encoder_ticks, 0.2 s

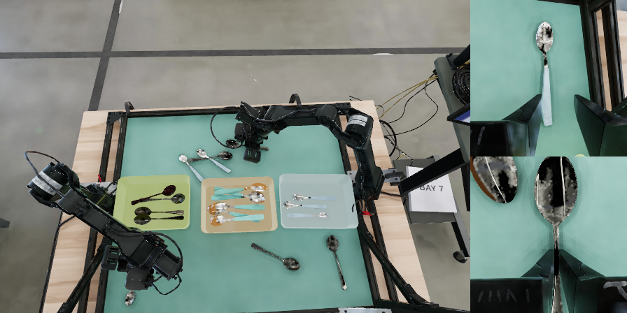R joints -31 120 79 -31 -7 -19, 210 -64 14, 5 32 -95, 98 -19 -1, 5. L joints -38 100 64 -66 29 59, -220 312 88, -26 43 -86, 12 90 42, 30. Camera -254 4 988, 40 -2 -92, -5 -100 0
1695,3418,2949,1699,1965,1837,5,1619,3185,2780,1293,2374,2718,30

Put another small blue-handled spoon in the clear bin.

1695,3418,2948,1700,1965,1837,0,1616,3202,2782,1307,2384,2735,30
